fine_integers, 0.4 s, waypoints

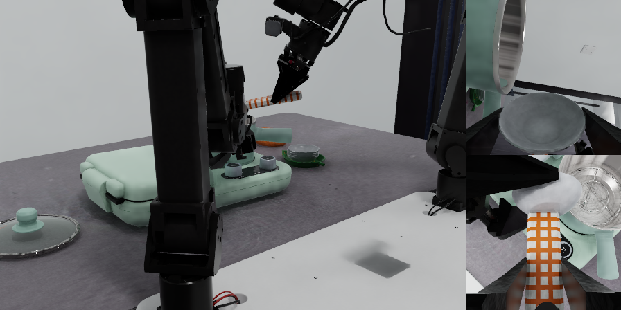R 233 -61 210, 35 33 -88, 70 -72 1, 33. L 285 -9 192, 70 -72 -2, 14 11 98, 78. Camera -440 593 361, 75 -61 -27, -63 -78 0
23261,-6116,20973,-26715,-10888,-6799,3346,28514,-936,19211,14293,7347,4605,7763

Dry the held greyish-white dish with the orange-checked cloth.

22885,-6903,21464,-26571,-10759,-7078,2126,28295,-1135,19221,14322,7267,4521,6514
